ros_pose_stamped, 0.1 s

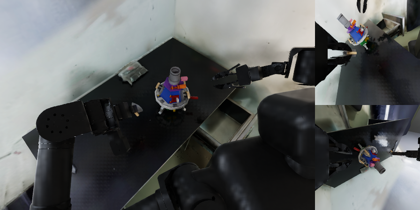R 419 -44 180, 35 74 -58, 81 7 58, 22. L 353 339 175, 50 -42 -75, 10 89 -44, 11. Camera -29 326 767, 54 -12 -83, -21 -98 1
right_pose: {position: {x: 0.4186, y: -0.0435, z: 0.1795}, orientation: {x: -0.509, y: -0.729, z: -0.452, w: 0.075}}
right_gripper: {position: 0.0223}
left_pose: {position: {x: 0.3526, y: 0.3387, z: 0.1751}, orientation: {x: -0.014, y: 0.936, z: -0.230, w: 0.266}}
left_gripper: {position: 0.0111}

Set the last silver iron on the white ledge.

right_pose: {position: {x: 0.4187, y: -0.0435, z: 0.1795}, orientation: {x: -0.509, y: -0.728, z: -0.453, w: 0.075}}
right_gripper: {position: 0.0221}
left_pose: {position: {x: 0.3700, y: 0.3320, z: 0.1782}, orientation: {x: 0.065, y: 0.938, z: -0.202, w: 0.273}}
left_gripper: {position: 0.0000}
